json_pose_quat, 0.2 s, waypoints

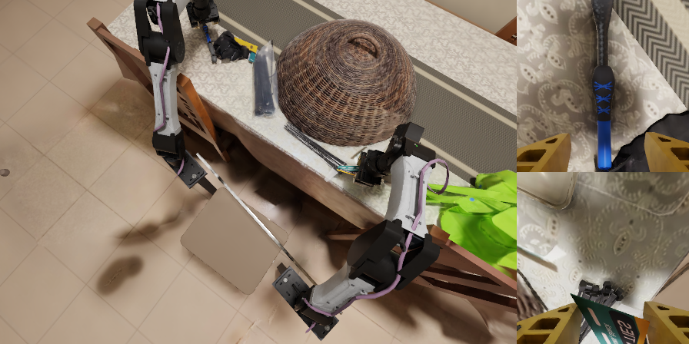R 402 -139 63, -1 17 -99, -86 -51 -8, 41. L 408 640 66, 14 30 -94, 90 -44 -1, 49. Camera 35 -62 809, 17 18 -97, 74 -68 0
{"right": {"position": [0.402, -0.139, 0.063], "rotation": [0.072, -0.868, 0.490, 0.044], "gripper": 0.041}, "left": {"position": [0.408, 0.640, 0.066], "rotation": [0.092, -0.836, -0.522, -0.141], "gripper": 0.049}}

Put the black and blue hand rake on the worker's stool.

{"right": {"position": [0.364, -0.130, 0.068], "rotation": [0.094, -0.905, 0.414, 0.040], "gripper": 0.037}, "left": {"position": [0.414, 0.655, 0.037], "rotation": [0.096, -0.836, -0.518, -0.155], "gripper": 0.050}}
